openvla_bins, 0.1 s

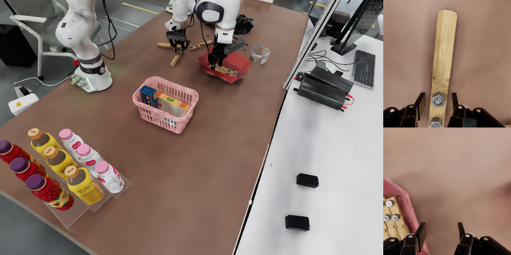R 132 -325 1086, -7 59 80, -74 51 -44, 50. L -82 -513 1388, -7 59 81, -97 -23 9, 43. Camera 852, 6 -59 -80

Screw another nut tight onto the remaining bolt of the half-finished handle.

128 128 128 128 128 128 142 128 128 128 128 128 128 122
